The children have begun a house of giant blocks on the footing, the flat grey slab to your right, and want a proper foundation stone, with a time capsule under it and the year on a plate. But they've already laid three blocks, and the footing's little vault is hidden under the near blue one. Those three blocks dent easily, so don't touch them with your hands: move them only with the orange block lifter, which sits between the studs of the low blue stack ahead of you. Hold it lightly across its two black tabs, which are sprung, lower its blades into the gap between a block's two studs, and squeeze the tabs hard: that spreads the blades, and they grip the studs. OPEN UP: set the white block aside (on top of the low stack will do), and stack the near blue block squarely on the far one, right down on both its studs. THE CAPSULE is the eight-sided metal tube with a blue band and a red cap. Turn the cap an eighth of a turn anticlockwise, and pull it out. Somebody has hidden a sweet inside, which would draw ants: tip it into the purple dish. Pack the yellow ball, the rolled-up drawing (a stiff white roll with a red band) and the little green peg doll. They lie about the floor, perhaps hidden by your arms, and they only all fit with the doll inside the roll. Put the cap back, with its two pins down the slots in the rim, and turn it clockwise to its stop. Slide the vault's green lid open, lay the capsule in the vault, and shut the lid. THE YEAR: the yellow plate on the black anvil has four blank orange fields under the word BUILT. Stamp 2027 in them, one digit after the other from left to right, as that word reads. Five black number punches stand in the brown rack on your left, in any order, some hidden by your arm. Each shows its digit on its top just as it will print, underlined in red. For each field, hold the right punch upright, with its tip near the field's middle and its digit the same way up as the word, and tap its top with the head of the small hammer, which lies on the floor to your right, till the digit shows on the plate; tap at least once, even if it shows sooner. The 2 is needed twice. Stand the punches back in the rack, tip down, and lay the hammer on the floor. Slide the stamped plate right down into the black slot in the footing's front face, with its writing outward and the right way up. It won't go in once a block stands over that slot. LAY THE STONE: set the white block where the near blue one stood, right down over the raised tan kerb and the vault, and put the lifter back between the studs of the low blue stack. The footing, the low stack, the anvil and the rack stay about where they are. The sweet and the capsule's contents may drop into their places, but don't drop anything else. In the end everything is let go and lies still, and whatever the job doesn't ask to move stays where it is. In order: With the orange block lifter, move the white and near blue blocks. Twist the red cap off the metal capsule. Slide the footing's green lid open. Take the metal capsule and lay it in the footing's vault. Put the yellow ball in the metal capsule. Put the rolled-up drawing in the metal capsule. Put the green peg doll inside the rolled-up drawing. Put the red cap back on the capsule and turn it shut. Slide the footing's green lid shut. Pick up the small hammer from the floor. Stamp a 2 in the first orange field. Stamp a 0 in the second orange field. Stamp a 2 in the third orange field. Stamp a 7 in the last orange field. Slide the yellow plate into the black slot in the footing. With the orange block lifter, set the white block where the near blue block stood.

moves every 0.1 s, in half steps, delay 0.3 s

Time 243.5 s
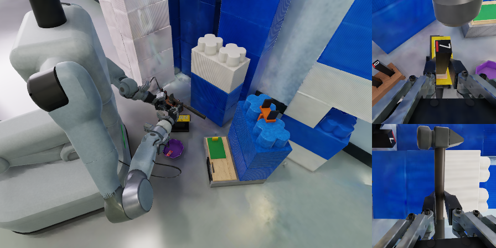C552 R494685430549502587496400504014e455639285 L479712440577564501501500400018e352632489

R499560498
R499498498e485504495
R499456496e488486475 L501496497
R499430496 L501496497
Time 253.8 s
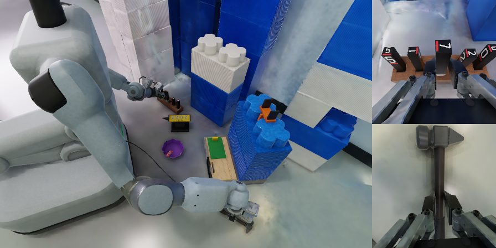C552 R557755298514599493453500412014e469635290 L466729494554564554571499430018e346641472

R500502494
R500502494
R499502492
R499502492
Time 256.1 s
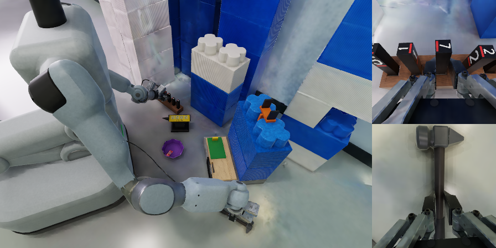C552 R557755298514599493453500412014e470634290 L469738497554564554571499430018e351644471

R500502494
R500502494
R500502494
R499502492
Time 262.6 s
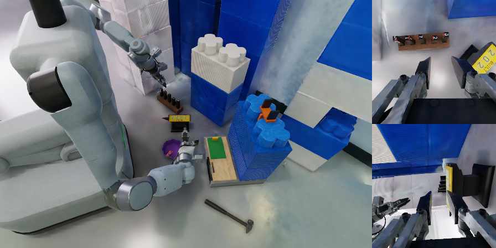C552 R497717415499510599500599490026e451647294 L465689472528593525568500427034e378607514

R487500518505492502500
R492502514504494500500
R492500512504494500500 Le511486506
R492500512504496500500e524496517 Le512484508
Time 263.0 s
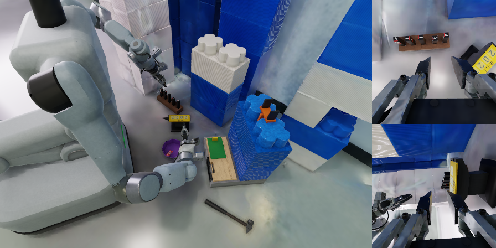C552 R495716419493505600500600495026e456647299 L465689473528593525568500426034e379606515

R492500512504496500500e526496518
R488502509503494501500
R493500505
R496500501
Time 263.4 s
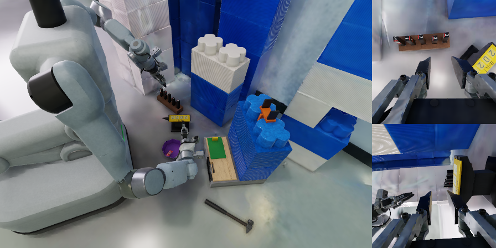C552 R493716422490501600500600499026e459648303 L465689473528593525568500427034e380604515

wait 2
R495526510
R495548519
R497540514
R501536508
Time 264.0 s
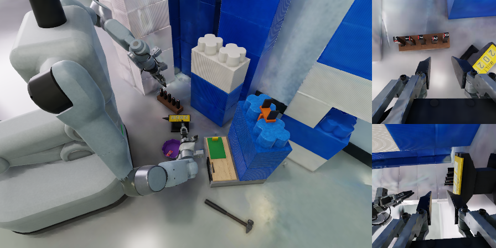C552 R492717423488500599500600500026e461648306 L465689473528593525568500426034e380604515

R504538509
R498534516e508510565
R500524517
R500516517e506504538
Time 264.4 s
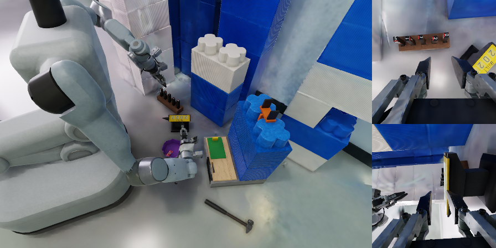C552 R492724426488500599500600500026e461651315 L465689473528593525568500426034e380604515

R499508520
R500502511
R500502506
R499502509e502500516
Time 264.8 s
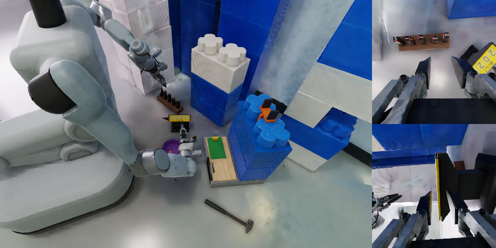C552 R491728430488500599500600500026e462652324 L465689473528593525568500426034e380604515

R499500515
R498500516
R499500513e503500518
R500500506
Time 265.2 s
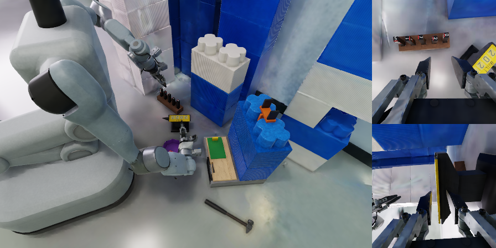C552 R491728432488500599500600500026e462652326 L465689473528593525568500426034e380604515

hold
Re500502511
Re500502511
Re500502511
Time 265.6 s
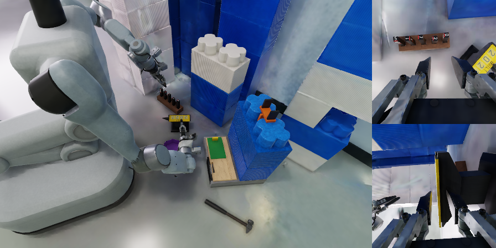C552 R490728435488500599500600500026e463652327 L465689473528593525568500426034e380604515

Re500502511
Re500502511
R500502500e501500513
R499502503e501500513
R499500503502500499474
R501498504502500499474
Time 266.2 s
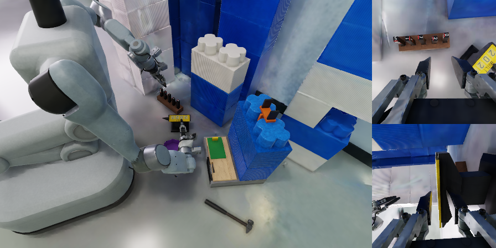C552 R491728435488500599500600500026e463652327 L465689473528593525568500426034e380604515

R501500502500500500484
hold
hold
hold
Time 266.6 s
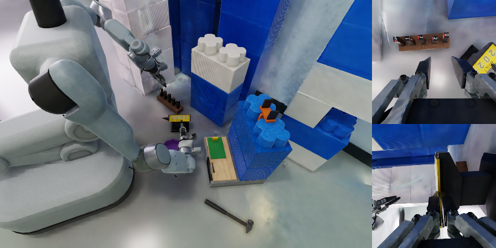C552 R490728435488499599500600501004e463652328 L465689473528593525568500426034e380604515

R502472499
R502444499
R504430488498492494496
R506434487494486490496
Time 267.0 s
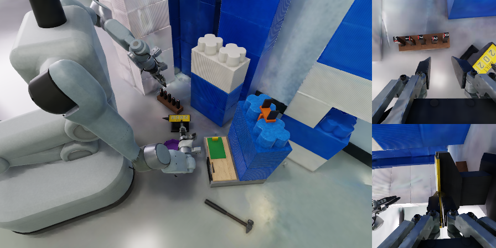C552 R490728435488500599500600500004e463652326 L465689473528593525568500426034e380604515

R518448474487480483496
R523458465484476480496
R526462462483476477496
R524464463483476477496
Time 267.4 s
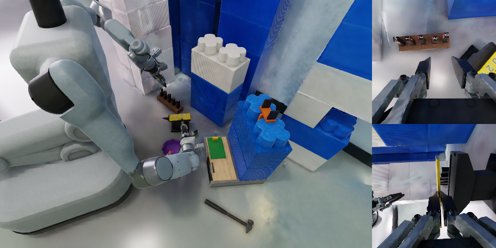C552 R492719431482508598505600492004e467646310 L465689473528593525568500426034e380604515

R522466462481476479496e561430470
R524470461481476479496e562426476
R522474457481474477496
R523478459479474478496
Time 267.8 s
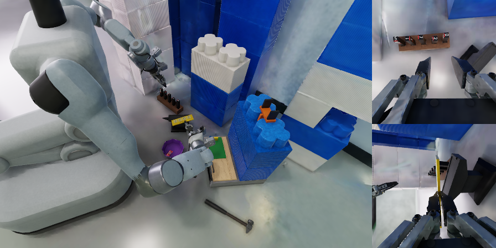C552 R497714422469526591522595480004e477635301 L465689473528593525568500426034e380604515

R526478460479476478496
R528480461481476477496e547432499
R526484460481476479496e546430504
R527488458479474478496
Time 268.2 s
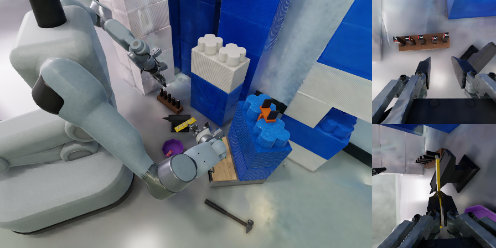C552 R501711412459546579541586471004e487622297 L465689473528593525568500426034e380604515

R526490456479474478496
R527488458479476478496
R525492454479476478496
R523494455479476478496
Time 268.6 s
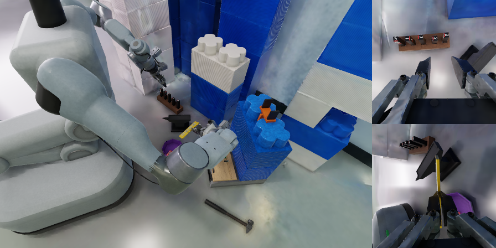C552 R507710403455564563559574467004e495609297 L465689473528593525568500426034e380604515

R522496457479476478496e534426532
R522496457477474479496e531426535
R525500454477474479496
R525502454479476478496
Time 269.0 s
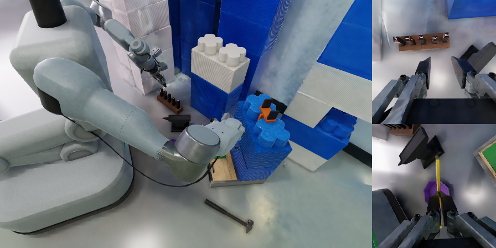C552 R512709393458579544575558468004e501596301 L465689473528593525568500426034e380604515

R523504455480476480496
R521504455478476481496e520442546
R524506457477476479496e517444549
R525508452477474479496
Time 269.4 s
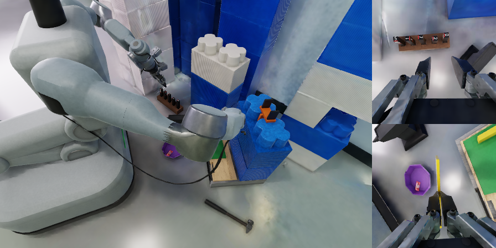C552 R518710383465591524588540475004e506584307 L465689473528593525568500426034e380604515

R525512452477474479496
R523516453478476481496e509464552
R523516453478476481496
R523516453477478479496
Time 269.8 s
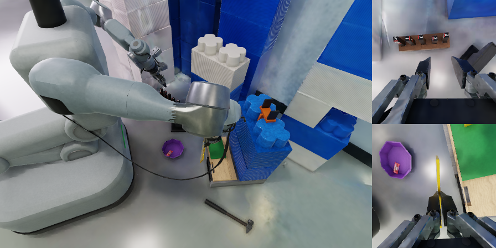C552 R523712374478597503596522486004e509575315 L465689473528593525568500426034e380604515

R511510472487486488496e503474548
R505510479489488494496
R517514472488488490496
R512516474489488489496
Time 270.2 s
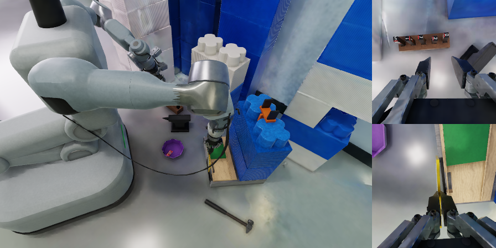C552 R528716365493599486600507499004e511570325 L465689473528593525568500426034e380604515

R503520486494494496496e501492547
R496520495e500490556
R507514495
R509512490497500497496
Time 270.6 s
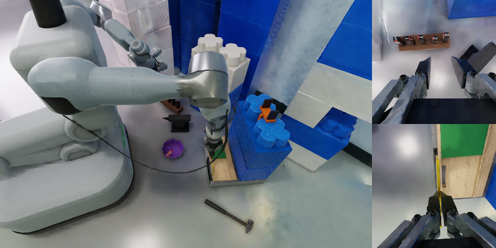C552 R530719361500598480600501506004e511569331 L465689473528593525568500426034e380604515

R503514497e498498535
R497516499e497496542
R505510496
R507504495
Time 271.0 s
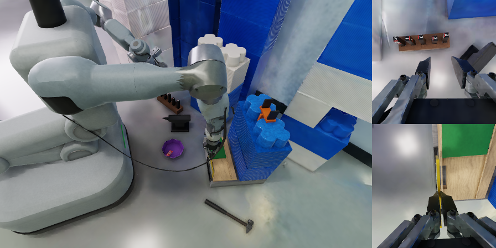C552 R530722361501598478600501506004e511568338 L465689473528593525568500426034e380604515

hold
hold
hold
hold
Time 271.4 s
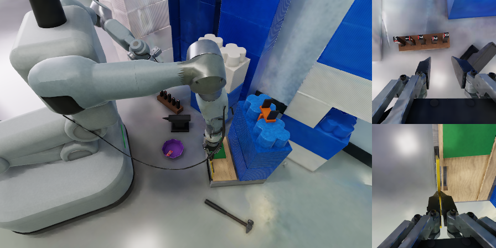C552 R530724360501597478600500507004e511569342 L465689473528593525568500426034e380604515

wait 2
R500512500500498500496
R500524500
R499526498
R501520497
R504516500e498508522
R504518500e499508524
